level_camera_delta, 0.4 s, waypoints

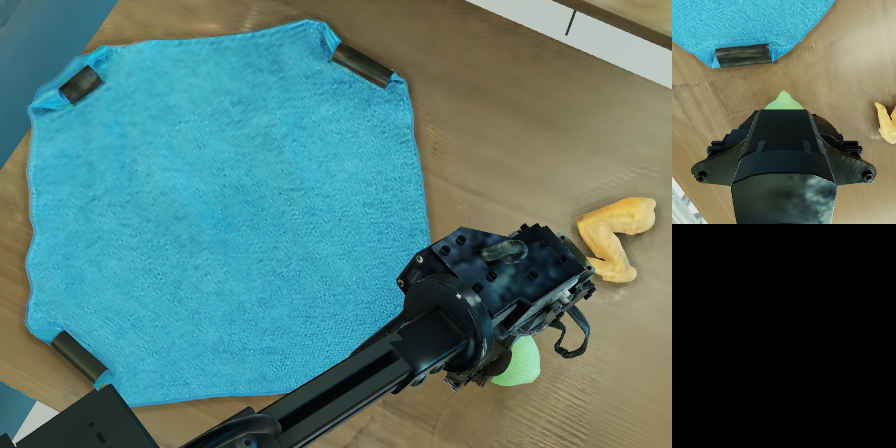R 106 665 164, 0 100 -1, 72 1 70, 41. Camera 710, 0 94 35, 100 0 0

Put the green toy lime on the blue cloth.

R436485554501497498459
